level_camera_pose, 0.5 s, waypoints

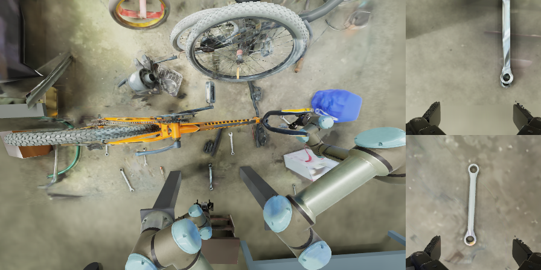R 737 1130 -39, 0 100 0, -64 0 -77, 88. L 38 1086 -676, 0 100 5, 100 0 2, 88. Camera 1243, 3 99 -13, 100 -3 0
R684782240500600500436500423088 L510772081500600505600500502088

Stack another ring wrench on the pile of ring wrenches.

L473742054500600509600500501088
